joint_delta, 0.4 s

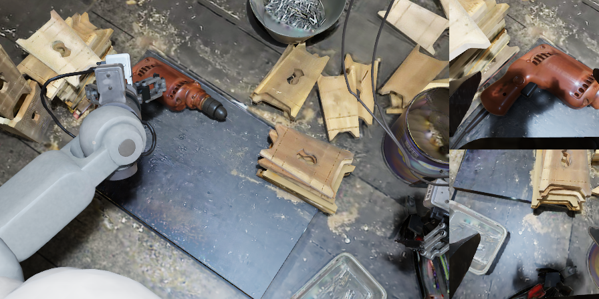R joints 13 41 -75 80 31 1 -57, 441 -140 242, -14 52 -84, 97 26 0, 100. L joints 83 -65 -28 -110 -61 25 -58, 395 424 189, 52 45 -73, 65 -76 0, 100. Camera 114 5 1186, 25 17 -95, 57 -82 0

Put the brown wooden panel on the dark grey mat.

R500500500500500500500501 L516611555477456534590501
